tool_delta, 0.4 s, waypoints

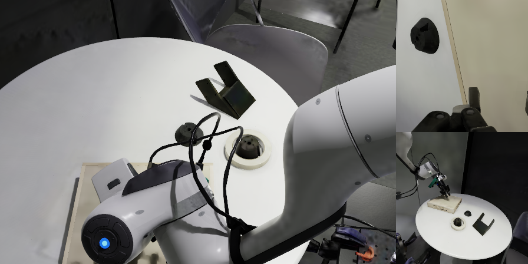R -80 767 473, 9 75 66, -23 66 -71, 41. Camera 884, 0 77 64, 100 0 0

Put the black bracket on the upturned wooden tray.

R518363601463513518499
